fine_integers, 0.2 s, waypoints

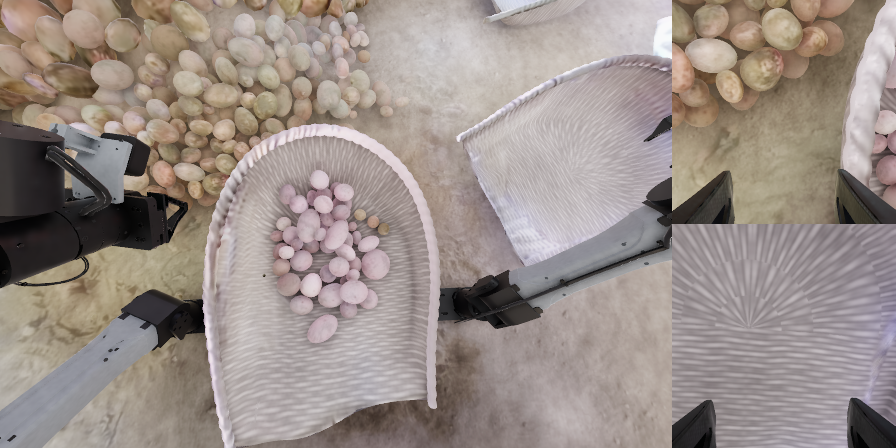R 290 -691 175, 6 -21 -97, -92 -40 3, 65. L 183 255 227, 51 -8 -85, -17 -99 -1, 50. Camera 53 1 573, 25 -4 -97, -4 -100 3
29010,-69147,17549,24974,-16379,2582,6546,18344,25516,22718,29781,-2509,8379,5043

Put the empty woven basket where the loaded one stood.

22808,-71874,17361,25897,-15698,1915,6550,18327,25535,22690,29794,-2515,8369,5044
